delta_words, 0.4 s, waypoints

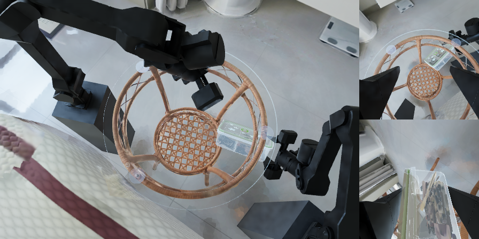R 326 897 214, -35 68 64, -22 61 -76, 66. L 69 551 309, 51 83 22, 38 1 -92, 86. Camera 721, 0 94 33, 100 0 0

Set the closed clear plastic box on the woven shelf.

R left 22 down 6 tipnear 1 ccw 2 tipleft 2 close 15 L right 0 close 1
